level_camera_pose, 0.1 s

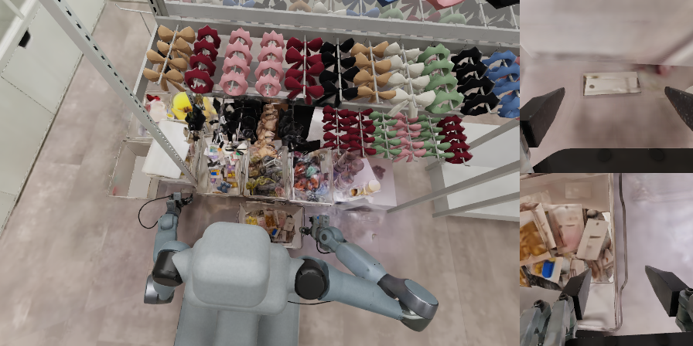R 270 1325 154, -18 96 22, 98 20 -6, 60. L -455 1478 397, 2 68 73, 100 0 -2, 101. Camera 1412, 2 94 34, 100 -2 0
R568831289482596522598520494060 L386869349502568573600500498101

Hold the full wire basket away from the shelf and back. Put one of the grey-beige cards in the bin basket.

R568832289483596522598519494059 L387870349502568573600500498101
